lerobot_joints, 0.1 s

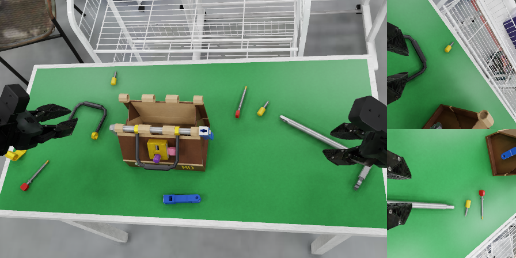R joints -63 -78 87 -92 -41 10 45, 478 -348 128, 30 53 -80, 92 -38 9, 35. L joints -30 71 -42 -112 56 44 -7, 524 287 142, 59 -33 -74, -63 -75 -17, 29. Camera 157 -198 915, 40 19 -90, 10 -98 -16
{"right_j1.pos": -63.5, "right_j2.pos": -77.9, "right_j3.pos": 86.8, "right_j4.pos": -91.8, "right_j5.pos": -40.9, "right_j6.pos": 10.5, "right_j7.pos": 45.1, "right_grip.pos": 38, "left_j1.pos": -29.5, "left_j2.pos": 71.3, "left_j3.pos": -42.0, "left_j4.pos": -112.3, "left_j5.pos": 56.1, "left_j6.pos": 43.5, "left_j7.pos": -6.9, "left_grip.pos": 31}

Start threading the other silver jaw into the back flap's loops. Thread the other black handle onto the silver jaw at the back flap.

{"right_j1.pos": -64.5, "right_j2.pos": -77.7, "right_j3.pos": 86.8, "right_j4.pos": -91.0, "right_j5.pos": -39.9, "right_j6.pos": 16.7, "right_j7.pos": 44.6, "right_grip.pos": 38, "left_j1.pos": -25.6, "left_j2.pos": 69.1, "left_j3.pos": -37.0, "left_j4.pos": -109.9, "left_j5.pos": 59.9, "left_j6.pos": 45.3, "left_j7.pos": -2.3, "left_grip.pos": 31}
